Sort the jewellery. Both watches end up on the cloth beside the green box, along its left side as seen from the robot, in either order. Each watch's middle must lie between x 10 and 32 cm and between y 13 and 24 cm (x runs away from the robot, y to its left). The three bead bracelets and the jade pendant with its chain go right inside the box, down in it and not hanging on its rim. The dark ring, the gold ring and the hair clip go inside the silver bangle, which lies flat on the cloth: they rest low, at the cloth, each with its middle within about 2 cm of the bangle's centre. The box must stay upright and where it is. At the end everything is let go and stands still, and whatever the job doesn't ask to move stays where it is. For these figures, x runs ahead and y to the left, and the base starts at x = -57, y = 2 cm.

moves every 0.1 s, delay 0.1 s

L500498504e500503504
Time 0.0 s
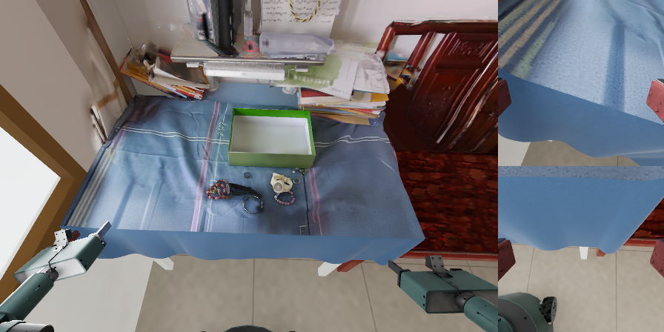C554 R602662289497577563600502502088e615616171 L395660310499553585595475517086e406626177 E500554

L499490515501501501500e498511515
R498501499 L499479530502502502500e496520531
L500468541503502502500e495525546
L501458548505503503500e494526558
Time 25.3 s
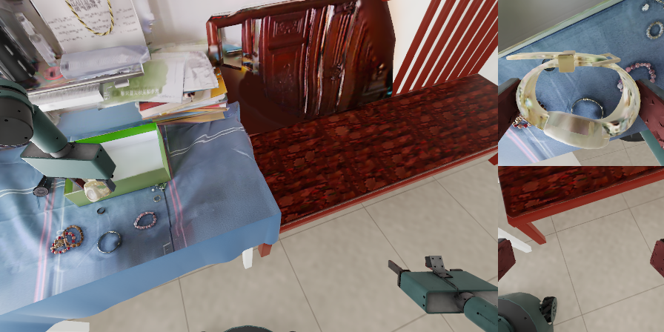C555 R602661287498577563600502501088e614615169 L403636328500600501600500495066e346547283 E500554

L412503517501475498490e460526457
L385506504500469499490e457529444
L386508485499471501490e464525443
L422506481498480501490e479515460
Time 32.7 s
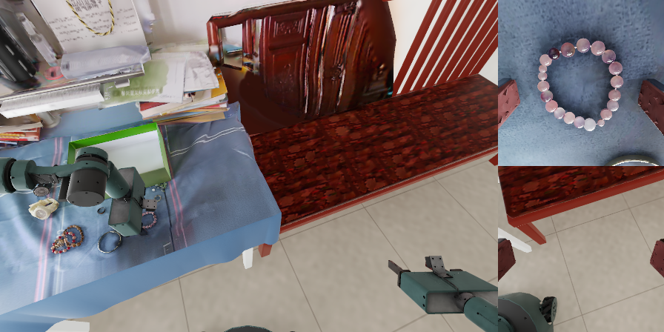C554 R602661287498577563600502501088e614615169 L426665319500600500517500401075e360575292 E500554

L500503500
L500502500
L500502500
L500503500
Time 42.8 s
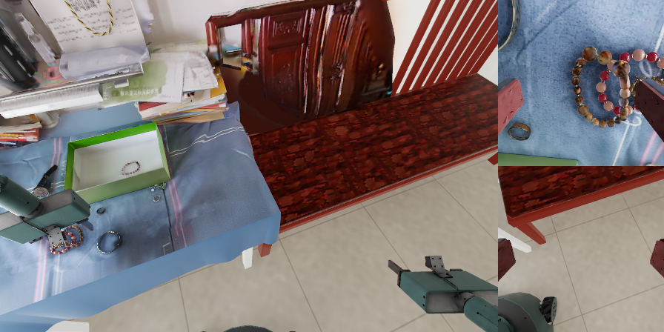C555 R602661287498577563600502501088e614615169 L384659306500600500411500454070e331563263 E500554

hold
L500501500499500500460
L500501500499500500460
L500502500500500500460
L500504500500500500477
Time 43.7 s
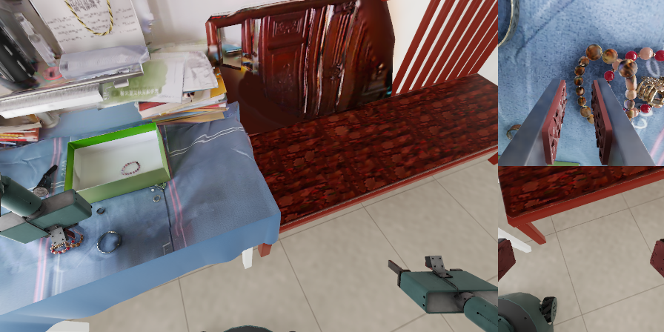C555 R602661287498577563600502501088e614615169 L385661307500600500411500454015e331563263 E500554

L500505500
L500504500
L500504500
L500504500
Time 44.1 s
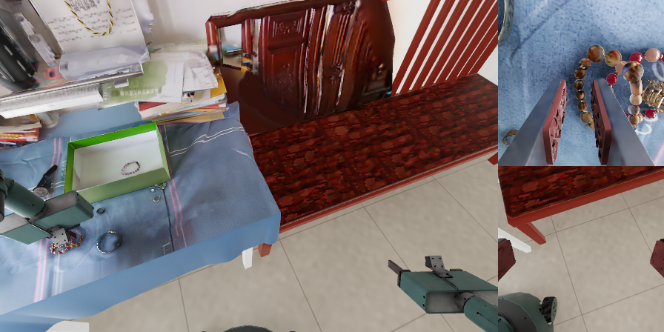C555 R602661287498577563600502501088e614615169 L385663307500600500411500454014e331564264 E500554

L500505500
L500505500
L500504499
L500504499
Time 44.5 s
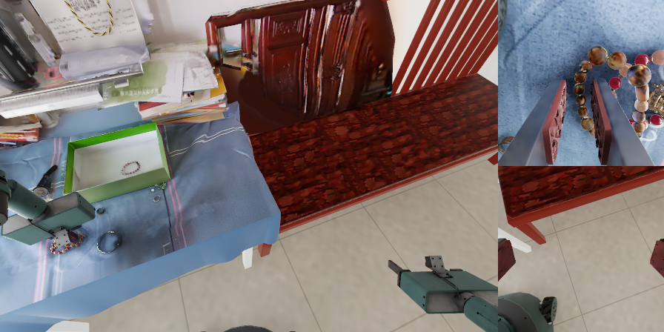C555 R602661287498577563600502501088e614615169 L385665307500600500411500454014e332564264 E500554

L500503500
hold
hold
hold
L500500500499501500485
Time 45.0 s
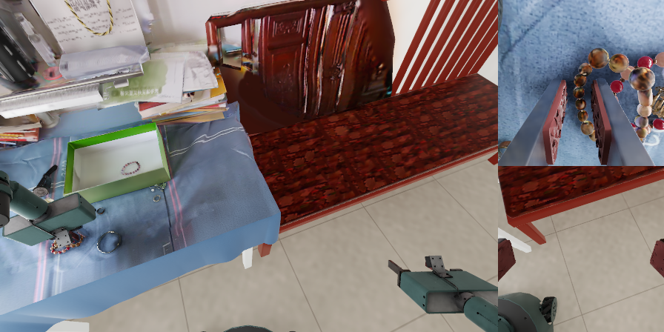C555 R602661287498577563600502501088e614615169 L385665307500600500411500454014e332565264 E500554

L500500500499501500485
L500500500500500500494
L500500500500500500494
L500500500500500500494
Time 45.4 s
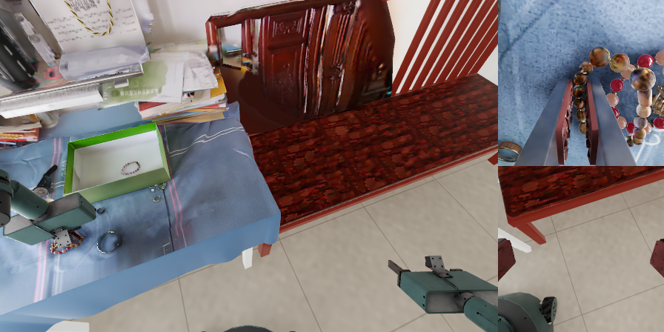C555 R602661287498577563600502501088e614615169 L385665307500600500411500454007e332564265 E500554

L500485500
L500470500499500501494
L500456502
L500447502
L504450517
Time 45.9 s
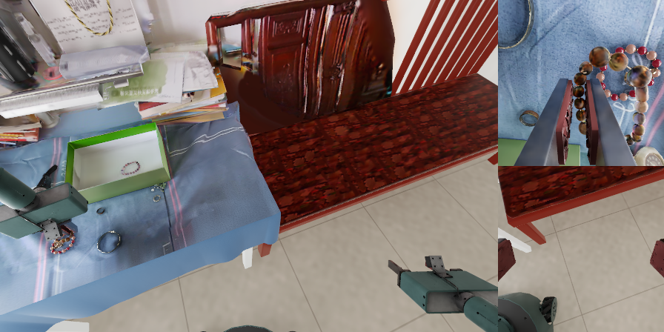C555 R602661287498577563600502501088e614615169 L385651307499600498411498454007e331560264 E500554

L508456532
L506475520
L502494505
hold
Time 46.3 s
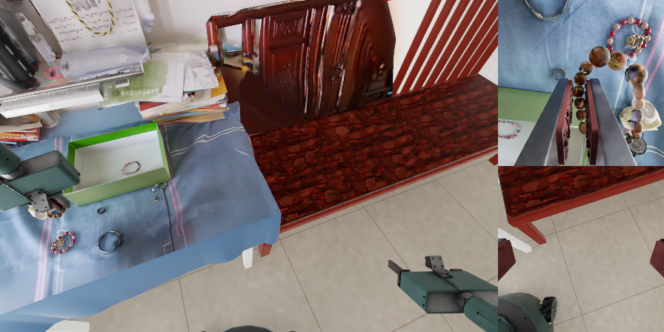C555 R602661287498577563600502501088e614615169 L387636316499600500411499454007e333553268 E500554

hold
hold
L500500503500498500494e500500501
L499501512500492500494e504500507
L499502523500484501494e510500515
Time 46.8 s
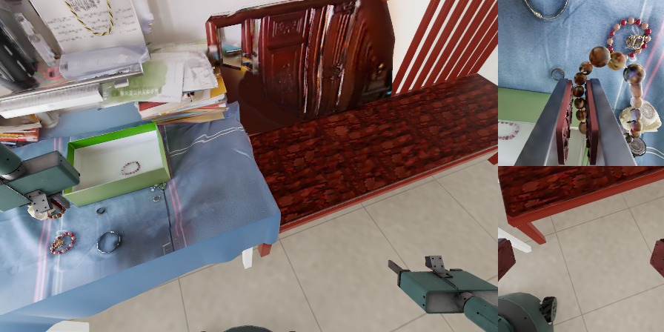C555 R602661287498577563600502502088e614615169 L386637316499600499413499451007e334553269 E500554

L500503533500478502494e515500522
L503503540501473502494e520501527
L506504543501470501494e524503528
L509504544501469500494e527504529
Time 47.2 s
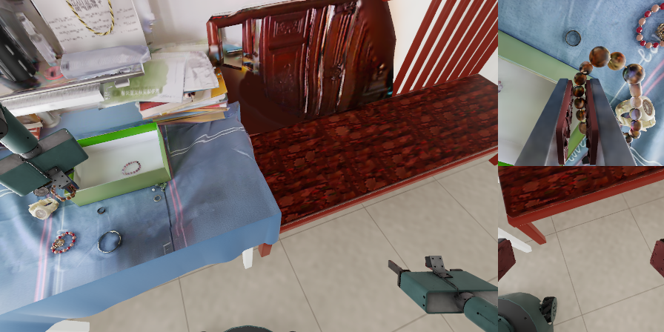C555 R602661287498577563600502501088e614615169 L386638331497600499437497422007e341553278 E500554

L512504542501468500494e529506528
L515505539501470499494e529507526
L516505534500473499494e528507523
L515504527500477499494e525507518
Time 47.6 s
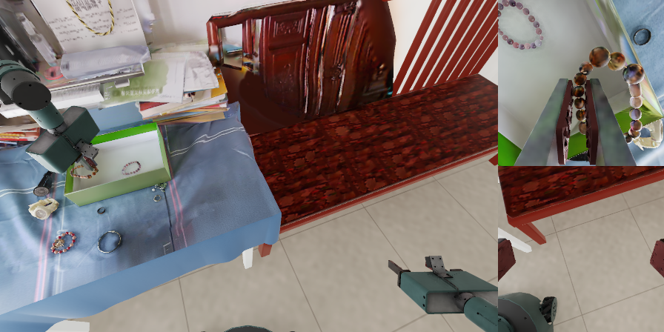C554 R602661287498577563600502501088e614615169 L391640350498600500481499402007e352555289 E500554

L513503519501483499494e518506512
L508502510500490499494e510503507
L503501503500497499494e504501502
hold
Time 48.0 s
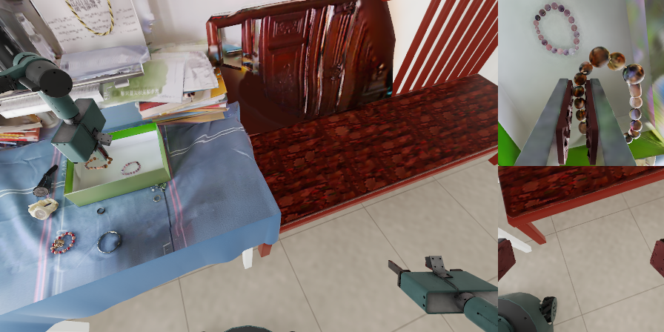C554 R602661287498577563600502501088e614615169 L395641357500600500502500400007e359558294 E500554

hold
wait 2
L500524502e505514502
L501569502e511539503
L500578497e512544501
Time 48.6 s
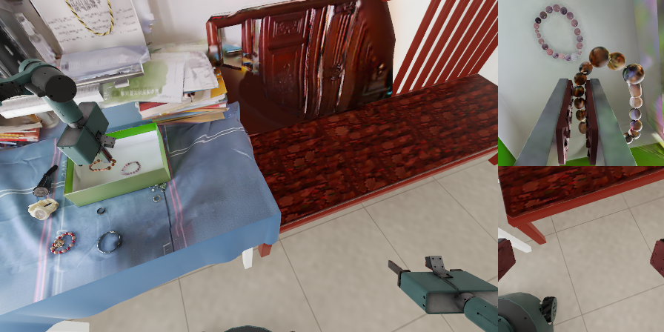C554 R602661287498577563600502501088e614615169 L396654358501600501503501400007e360562294 E500554

L500540495e506522500
L500508498
L503511501e504507501
L501504499
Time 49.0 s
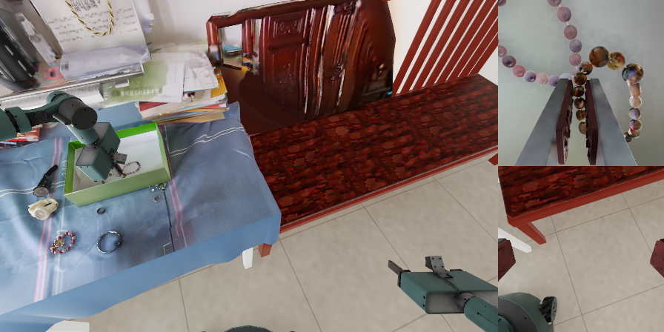C555 R602661287498577563600502501088e614615169 L396663357501600501503501400007e363570295 E500554

hold
hold
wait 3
L500501500500500500514
L500501500500500500513
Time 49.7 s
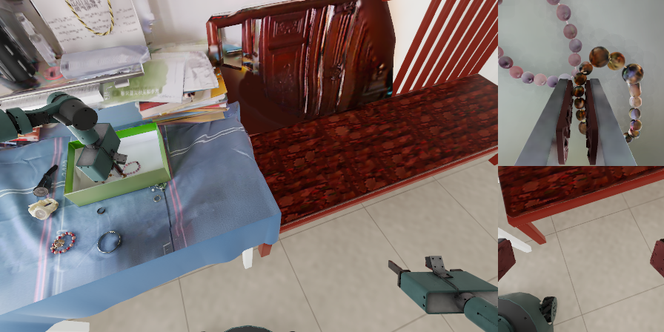C555 R602661287498577563600502501088e614615169 L396663357501600500503500400010e363570295 E500554

L500500499500500500506
hold
hold
hold
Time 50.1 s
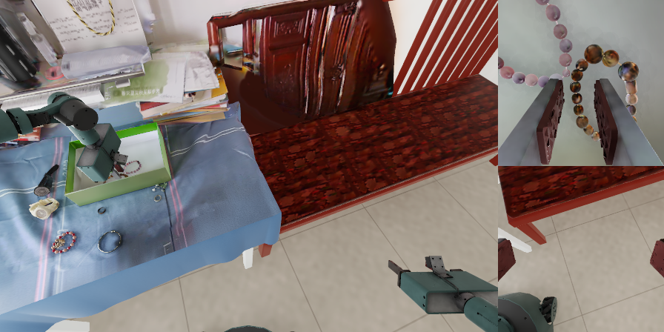C554 R602661287498577563600502501088e614615169 L396663357501600500502500400018e363570295 E500554

L500486500
L500471500
L500456501
L499447502
